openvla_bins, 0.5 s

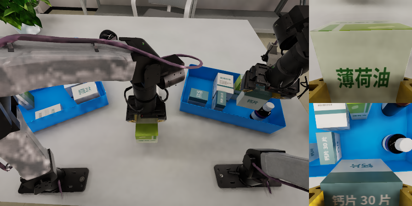R 322 -36 462, 10 36 93, 95 26 -20, 64. L -25 53 492, -1 58 82, 100 -2 2, 64. Camera 540, 1 -58 -82

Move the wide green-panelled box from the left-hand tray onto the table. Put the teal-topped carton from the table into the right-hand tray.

136 129 131 128 129 129 60 131 138 136 127 128 130 63
